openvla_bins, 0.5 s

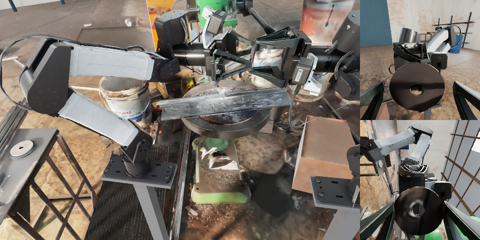R 173 -139 534, -100 -4 3, 1 -76 -65, 69. L 156 -146 544, 91 12 -40, -39 58 -71, 98. Camera 1065, -11 -78 -61

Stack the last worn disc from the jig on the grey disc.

128 128 128 128 128 128 141 128 128 128 128 128 128 149
